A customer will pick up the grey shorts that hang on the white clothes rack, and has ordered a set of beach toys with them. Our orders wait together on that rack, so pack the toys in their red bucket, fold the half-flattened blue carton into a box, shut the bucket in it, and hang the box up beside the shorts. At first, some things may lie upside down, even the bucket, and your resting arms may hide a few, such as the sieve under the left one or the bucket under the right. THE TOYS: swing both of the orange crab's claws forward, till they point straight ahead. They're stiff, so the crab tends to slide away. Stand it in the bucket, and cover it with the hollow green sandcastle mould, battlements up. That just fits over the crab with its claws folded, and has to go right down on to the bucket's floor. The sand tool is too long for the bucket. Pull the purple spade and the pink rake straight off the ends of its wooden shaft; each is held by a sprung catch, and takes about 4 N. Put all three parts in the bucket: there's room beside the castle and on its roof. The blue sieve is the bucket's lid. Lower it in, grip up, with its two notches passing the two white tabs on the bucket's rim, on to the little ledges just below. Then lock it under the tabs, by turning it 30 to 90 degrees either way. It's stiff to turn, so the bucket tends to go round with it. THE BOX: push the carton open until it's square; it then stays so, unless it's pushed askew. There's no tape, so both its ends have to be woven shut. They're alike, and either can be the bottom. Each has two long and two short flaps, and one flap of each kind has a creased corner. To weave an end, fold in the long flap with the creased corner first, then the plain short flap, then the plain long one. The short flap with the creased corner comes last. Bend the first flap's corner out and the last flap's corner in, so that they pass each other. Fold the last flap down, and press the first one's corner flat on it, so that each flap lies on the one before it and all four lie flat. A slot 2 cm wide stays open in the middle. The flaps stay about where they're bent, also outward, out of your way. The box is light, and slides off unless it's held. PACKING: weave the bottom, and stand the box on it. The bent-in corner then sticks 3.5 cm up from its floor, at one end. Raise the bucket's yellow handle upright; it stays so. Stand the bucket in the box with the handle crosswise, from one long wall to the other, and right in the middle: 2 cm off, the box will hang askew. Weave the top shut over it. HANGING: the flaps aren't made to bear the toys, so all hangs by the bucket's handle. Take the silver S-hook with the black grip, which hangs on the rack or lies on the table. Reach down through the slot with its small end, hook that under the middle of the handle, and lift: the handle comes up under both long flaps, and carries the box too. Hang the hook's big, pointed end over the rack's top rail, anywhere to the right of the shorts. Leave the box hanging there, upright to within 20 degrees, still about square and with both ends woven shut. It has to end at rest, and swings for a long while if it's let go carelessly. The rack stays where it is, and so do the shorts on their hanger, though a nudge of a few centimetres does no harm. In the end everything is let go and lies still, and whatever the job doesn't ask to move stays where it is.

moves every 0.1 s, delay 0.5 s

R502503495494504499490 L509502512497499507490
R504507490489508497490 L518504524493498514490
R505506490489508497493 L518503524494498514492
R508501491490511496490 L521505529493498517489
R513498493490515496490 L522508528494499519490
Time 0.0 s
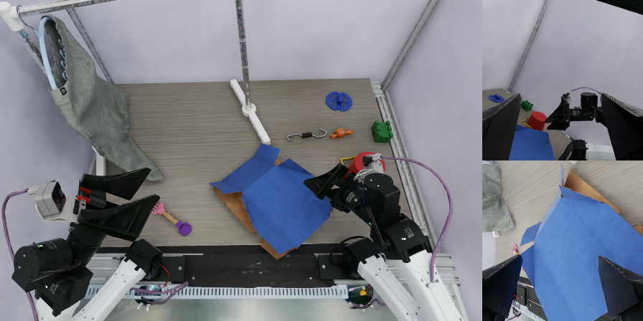C560 R548687341459545579572570499088 L454619311559445559539455419088

R512496495493514497492 L515502518497499515493
R512498494491514496490 L517503522497500517489
R515500494491516495490 L519509525496501518490
R514498495492514496493 L515505519497502515492
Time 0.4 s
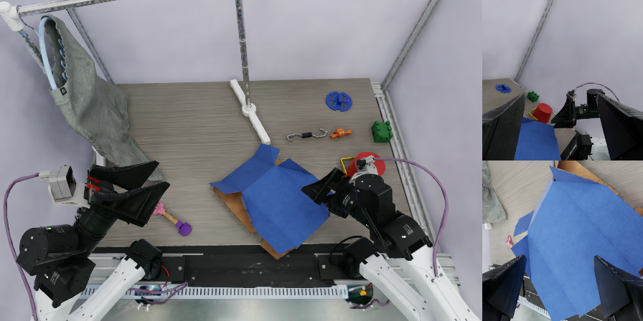C560 R547691337459554574574567492077 L458621318563456564544453424077

R512498493492514496489 L518507523496503516489
R514499493491515495490 L518510524495503517490
R512498494493513495492 L515505518498503515492
R511498493492513495490 L515508522497504516489
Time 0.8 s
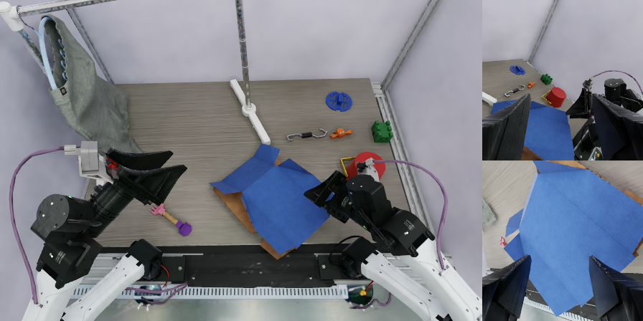C560 R548692334467563570575563479063 L464624327568473568553454429063

R513500493492514495490 L516512523496506518490
R512498494494513495493 L514507518498506515493
R510499492492512496489 L514510521497507516489
R509500489490511496490 L514515522496508516490
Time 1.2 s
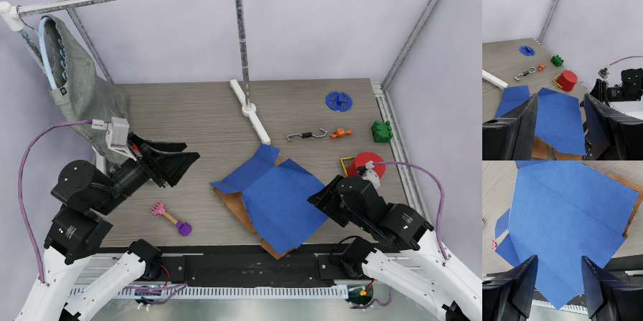C560 R549694331475572565575556467050 L470629337572491569560456433049

R508500489491510497492 L512510518497508514492
R507500488490509497490 L512511520497508513489
R507502486489509497490 L512517521496509513490
R506500487489509497493 L510514518496508511492
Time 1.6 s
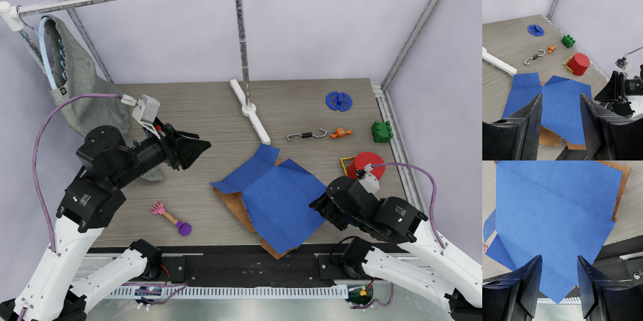C560 R549696327482580558575549455039 L475634346574510567565460435038

R506502486488509496489 L509514520496509511489
R506502486488509496490 L510516521495510511490
R507502487489509496492 L509515520495510510493
R508503486489509496494 L509519521494510509490
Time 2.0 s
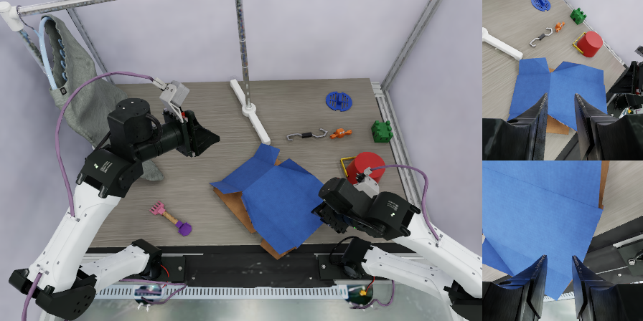C560 R550698324489586550572541445025 L480643355574529561567464435024

R508504486488509496495 L508522519493511509490
R508504487488508495500 L507520518493511507495
R508505487488508495496 L507523519492511507500
R509506488488508495500 L507526518492512506500
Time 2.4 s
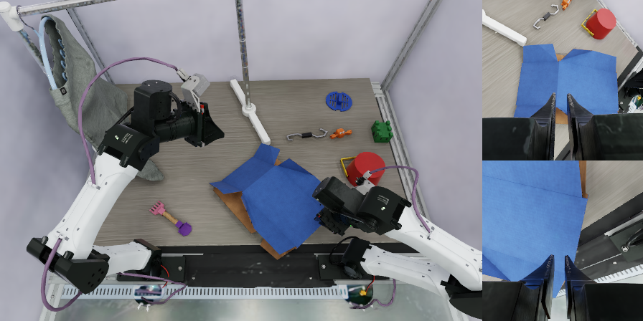C560 R551700321496592540569532435011 L484651363573544552568466435010

R509506489489508495500 L507525517491512505500
R509507489488508495500 L506527516491512504500
R509509489488507494500 L505528514490512504500
R510510489487507494500 L505529513490512503500
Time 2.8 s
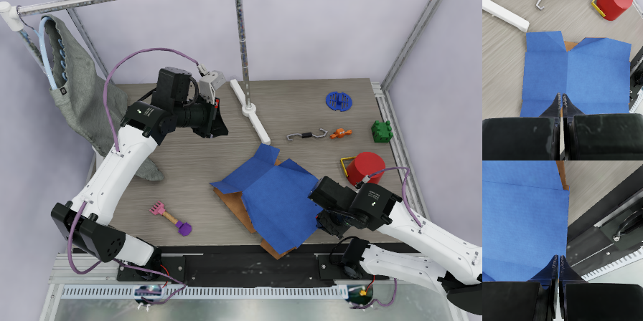C560 R551703318501596529566521428001 L486662371570558541567465435000

R509512490488506494500 L504530512489512502500
R508514491489504495500 L503532511488512501500
R506515491490503497500 L502532510487512500500
R506511493493502498500 L502518504491509498500
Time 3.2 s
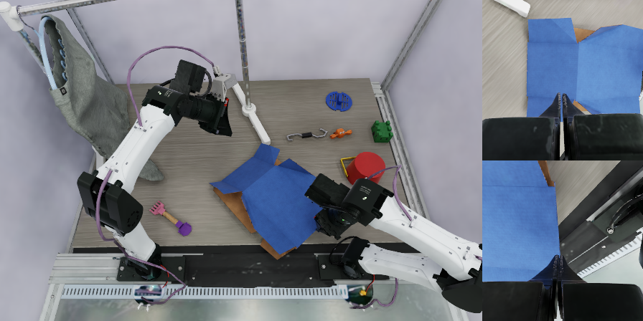C560 R551705316505598519561512421000 L488676379567570526565462434000

R507512495497501498500 L501518502491509497500
R508513496500501498500 L501520500490509497500
R510517496501501497500 L502526504489510496500
R509511497501501498500 L501521502491508496500
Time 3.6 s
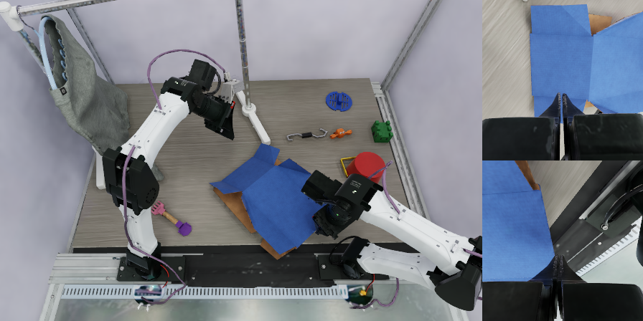C560 R552709314509599508557501418000 L489690384564576510562456435000

R508505498501501497500 L500525499490507496500
R508500498500500496500 L500523498491506495500
R509498497500500496500 L503524501492506494500
R510498497499500495500 L503520501493505494500
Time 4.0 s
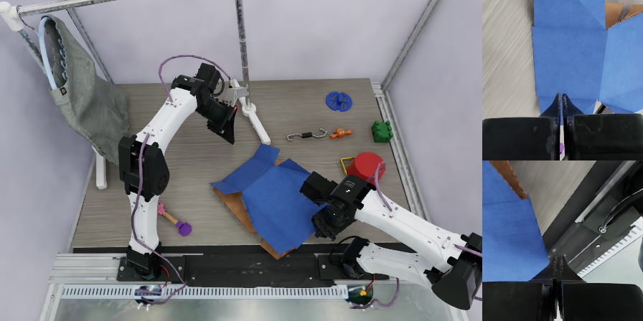C560 R552713314510599505556499417000 L489698386563578500560452436000

R510498497500500495500 L502518500496503495500
R509498497500500496500 L502511500499502495500
R509498498500500496500 L503508501501501495500
R509498498500500496500 L503510501501501495500
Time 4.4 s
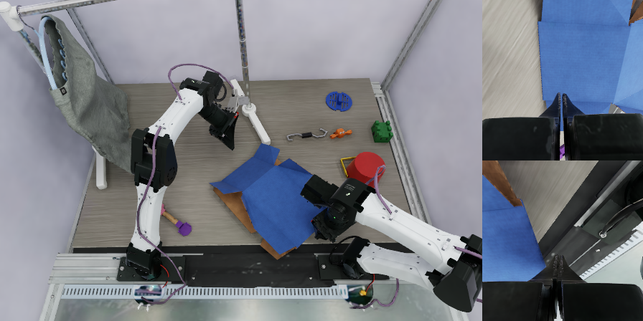C560 R552715314509599506556499417000 L489710387561578488557446439000

R509498498500500496500 L503509501501501495500
R509498498500500496500 L503507501501500495500
R509498498500500496500 L502506501501500495500
R509498498500500496500 L502506501500500496500
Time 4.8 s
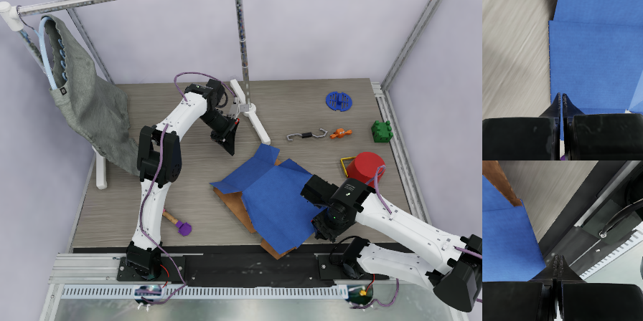C560 R552715314509599506556499417000 L488719388560578483557443441000

R509498497500500496500 L502503502500500496500
R509498497500500496500 L502503502500500496500
R508498498500500496500 L502504501500500496500
R508498498500500496500 L501503499499500497500
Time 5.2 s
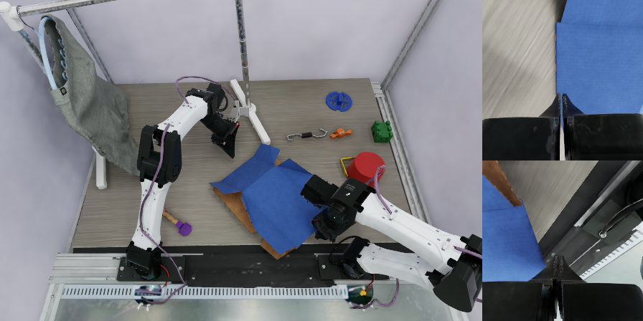C560 R552715314509599506556499417000 L488723388560578483557443440000

R508498498500500496500 L501502498498500497500
R508498498500500496500 L501500499498500497500
R508498498500500496500 L501499499498500497500
R508498498500500496500 L501499499498500497500
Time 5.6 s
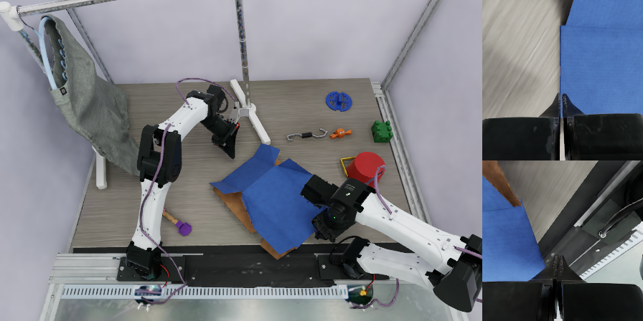C560 R552715313510599505556499417000 L489725388561578484556444439000

R508498499500500497500 L501498499499500497500
R505498500 L501497499499500496500
R503498501 L501497499499500496500
R501498501 L501497499499500497500
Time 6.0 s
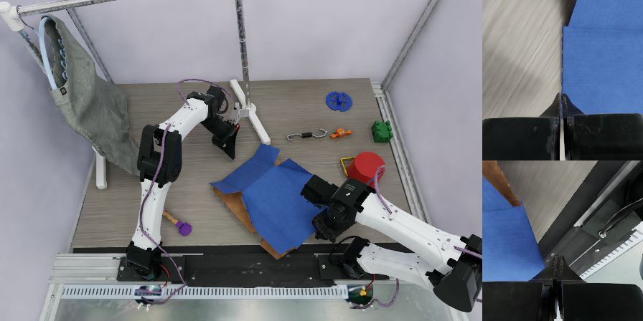C560 R553715313510599505556499417000 L489726388561578484556444439000

R501498502 L501497498499500497500
R501498502 L500497498498500497500
R500498502 L501497498498500497500
R500498502 L501497498498500497500
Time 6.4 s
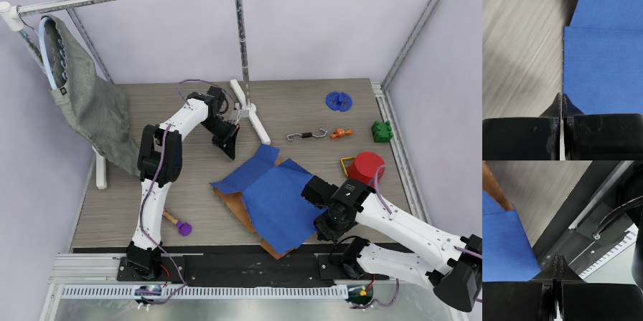C560 R554715312512599504556497417000 L489726388561578484556444440000

R500498502 L501497498498500497500
R500498502 L501497498498500497500
R500498502 L501497498499500497500
R500498502 L501497498499500497500
R501498502 L501497498499500497500
R500498502 L501497498499500497500
R500498502 L501497498499500497500
R500498502 L501497498499500497500
R500498502 L501497498499500497500
R500498502 L501497498
R500498502 L501497500
R500498502 L501497500
R500498502 L501497501
R500498502 L501497501
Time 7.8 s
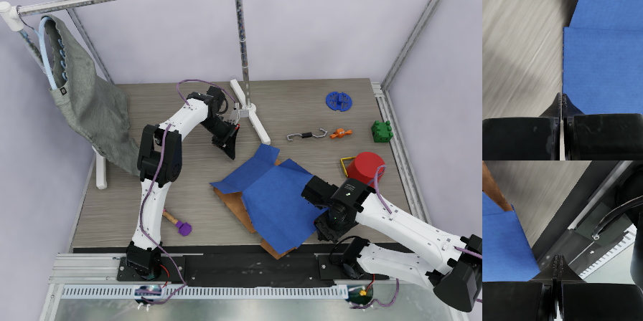C560 R554715312513599504556496417000 L489726388562577484556443440000

R500498502 L500497501
R498503504503499501500 L505499498501499500500
R497507506504499502500 L510501495
R496510507505499503500 L513503492
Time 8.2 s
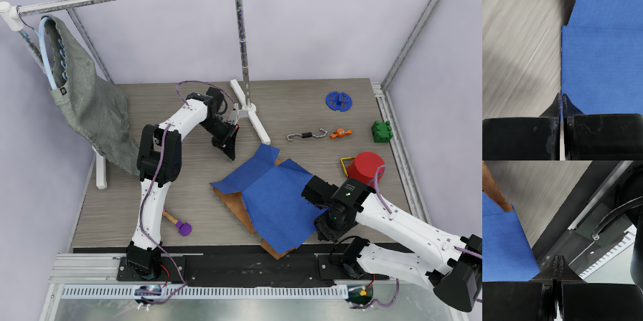C560 R554715312513599504556496417000 L489726388563576483555441441000

R496513507504499503500 L516499491
R496515507503500502500 L518496491503499499500
R495514507 L520492491505500499500
R492510510503500502500 L520489492506500498500
R490507511503501503500 L519486494507500498500
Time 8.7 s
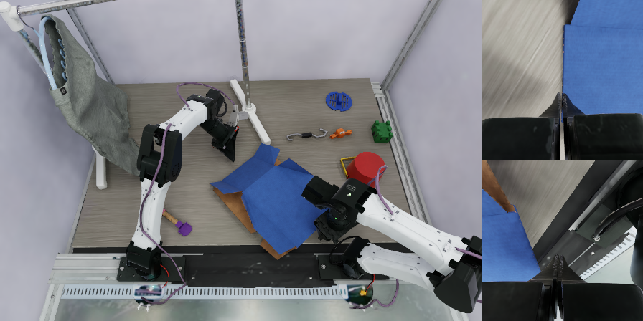C560 R555715313512599506556498417000 L489729387563576483556440443000

R489500514506501505500 L516486497507501498500
R488495516507501506500 L513487498506502498500
R485492519509501507500 L510488498505502499500
R482489522510501508500 L509488498504502499500
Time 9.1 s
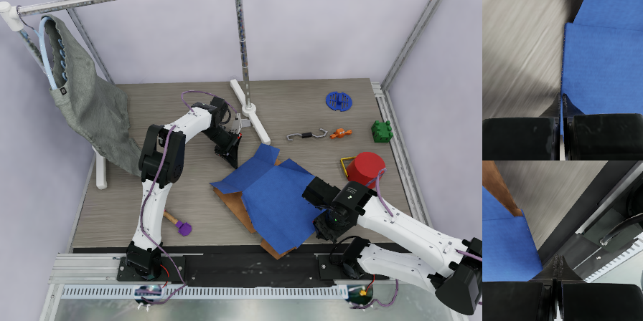C560 R553717315510599510556503417000 L491734382562576480557439445000

R479486525512501510500 L508488498504503499500
R476484528513501512500 L507488498504503499500
R473482531513501512500 L506488498504503499500
R470481533511501511500 L506489499504503500500
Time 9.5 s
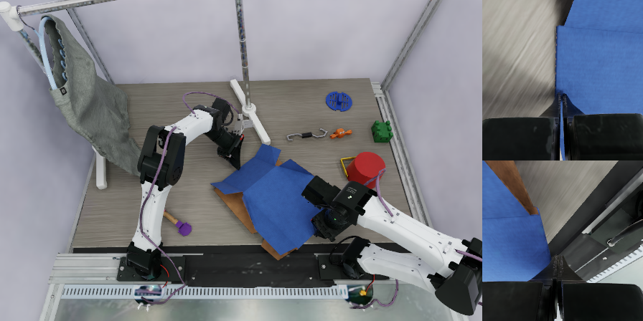C560 R552717316508599512557505418000 L493733382563576483557440444000

R467479535510501510500 L505489499504503500500
R466480536509501509500 L505490499503503500500
R465482537508501508500 L505490500503503500500
R464483539509502509500 L505491500503503500500
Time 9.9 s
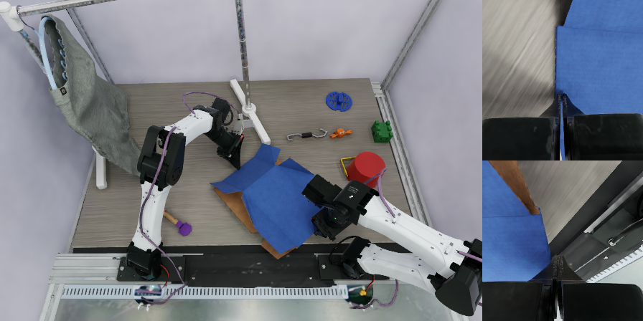C560 R552716317506599513557507419000 L494733382563576483557440444000

R464484540509502510500 L505491500503503500500
R465486539509502510500 L505492499503503500500
R469489534509502510500 L505492499502503500500
R471491531508502509500 L506493499502503500500
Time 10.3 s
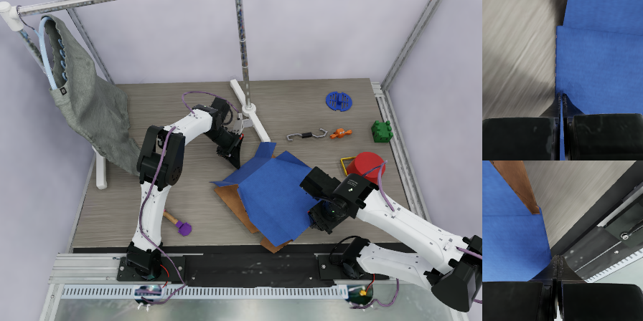C560 R548711321504599516558510419000 L493733382563576484557440443000

R474493527508502508500 L506493498502503500500
R475493526507502508500 L506493498502503500500
R476493525507502507500 L506493498501503500500
R478494524507502507500 L506494498501503500500
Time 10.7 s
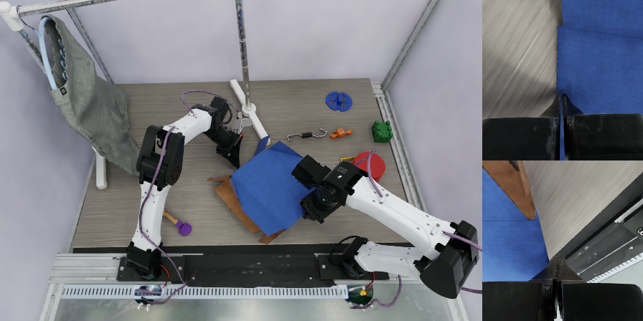C560 R543708327504599516558511419000 L493732383564576484556441443000

R482496519506502506500 L506493497
R487498515505503505500 L507494497
R489498512504503505500 L507494497500501501500
R489498513504503505500 L507494497
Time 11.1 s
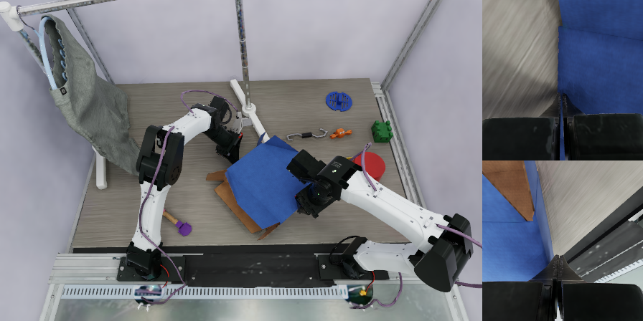C560 R540707331503598518557513419000 L493732383564576485556441442000

R489498513504503505500 L507494497
R489498513504503505500 L507494497
R489498512504503505500 L507494497
R489498512504503505500 L506494497
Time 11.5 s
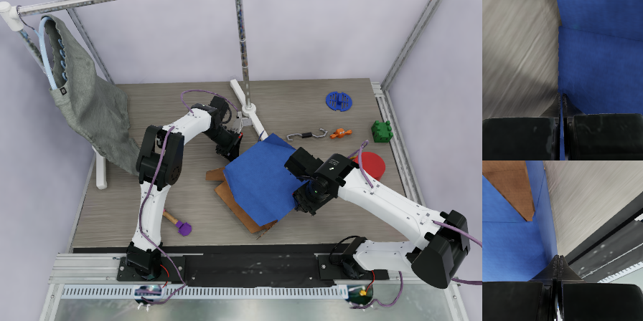C560 R538707332502598518557514419000 L493732383564576485556441441000

R489498512504503505500 L506494497
R489498511504502504500 L506494497
R489498511504502504500 L506494497
R489498511504502504500 L507494498
R490498511504502504500 L506495498
R490498510504502504500 L505496498
R491498509503502504500 L504497497
R492498508503501503500 L504497497
R492498508503501503500 L504497497
R492498508503501503500 L504497497
R492498508503501503500 L504497497
R493498508503501503500 L504497497
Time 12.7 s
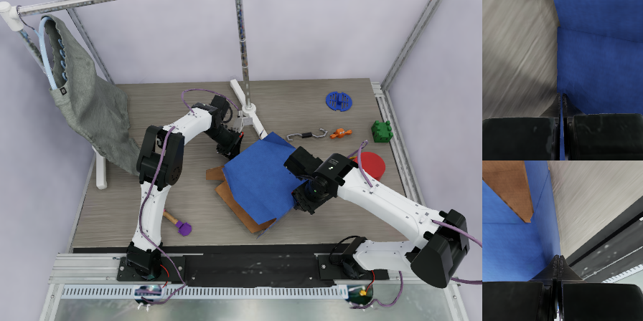C560 R537707333501598519556515419000 L493731384564576485555442441000

R493498508503501503500 L504497497
R494498507503501503500 L504497497
R495498505502501503500 L504497497
R495498505502501502500 L504497497
R496498505502501502500 L504497497
R496498504 L503497497
R496498504 L501498498
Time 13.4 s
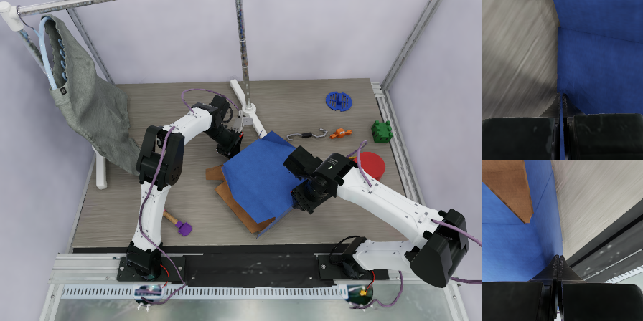C560 R537707334500598520556516419000 L493731384564576485555442441000

R496498504
R496498504
R496498504
R493497507502501502500
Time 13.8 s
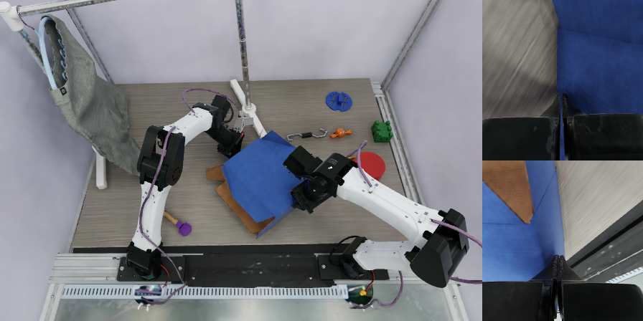C560 R536707334500598520556517419000 L494731384563576485555442440000

R492497509502500503500
R491497510502500502500
R494499507
R495499506
R494499507
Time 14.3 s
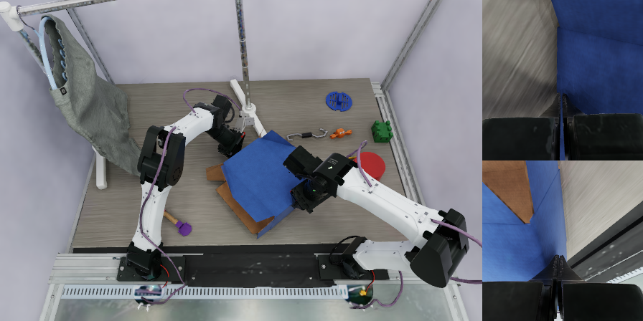C560 R536706334500598521555517418000 L494731383563576485555442440000

R496500504
R500501501500500500500
hold
hold
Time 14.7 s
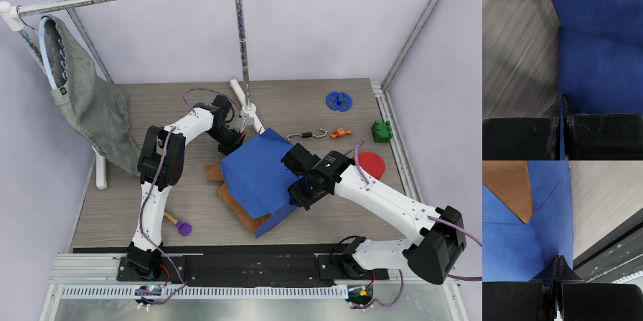C560 R534706336499598522555519418000 L494731383563576485555442440000

hold
hold
hold
hold
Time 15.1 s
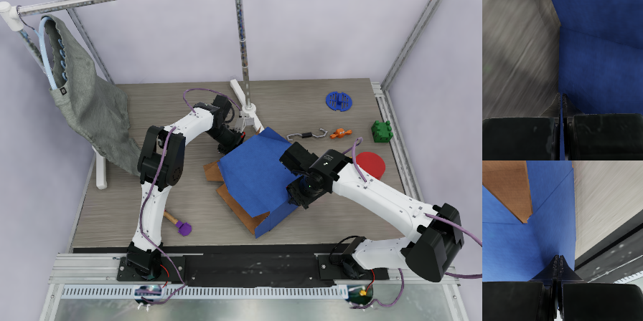C560 R533706337499598522555519418000 L494731383563576485555442440000

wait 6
R501502499
R501502499
hold
hold
hold
R507494495502497498500 L497486506499497497500
